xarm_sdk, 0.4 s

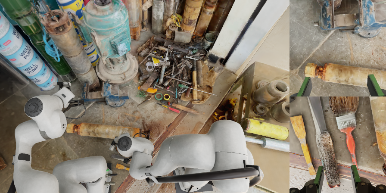R 92 68 136, 2 0 -100, 90 -44 2, 43. L 351 365 403, 48 0 -87, 0 -100 -1, 85. Camera -85 -25 1213, 48 -2 -88, -8 -100 -2
right.set_servo_cartesian([91.9, 67.7, 135.5, 178.9, -0.9, 63.8])
right.set_gripper_position(423)
left.set_servo_cartesian([350.8, 364.7, 402.8, -179.6, -29.0, -0.4])
left.set_gripper_position(849)

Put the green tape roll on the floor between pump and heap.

right.set_servo_cartesian([160.5, 34.2, 135.7, 180.2, -0.1, 58.5])
right.set_gripper_position(419)
